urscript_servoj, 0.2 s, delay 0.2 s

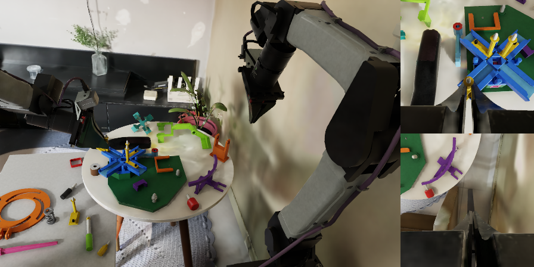R joints 2 78 85 -72 1 1, 270 -302 238, 42 0 -91, 1 -100 0, 1. L joints -15 122 80 -14 66 54, 408 53 77, -1 -94 -34, -100 1 0, 6. Camera -269 -20 560, 80 -24 -55, -21 -97 11
servoj([0.0381, 1.3576, 1.4837, -1.2636, 0.0175, 0.0257]) # right
rq_move(251) # right
servoj([-0.2589, 2.1358, 1.3999, -0.2483, 1.1505, 0.9393]) # left
rq_move(238) # left

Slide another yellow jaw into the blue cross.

rq_move(249) # right
servoj([-0.2852, 2.1011, 1.3265, -0.1498, 1.1408, 0.8651]) # left
rq_move(255) # left
